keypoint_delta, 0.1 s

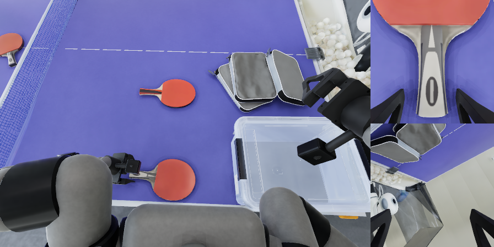R 273 324 213, 3 62 79, -85 -40 34, 89. L -200 753 143, 51 86 -7, -13 0 -99, 58. Camera 775, 0 91 42, 100 0 0

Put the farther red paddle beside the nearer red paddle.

R500500500496498502504502498 L498501502497501498497500507
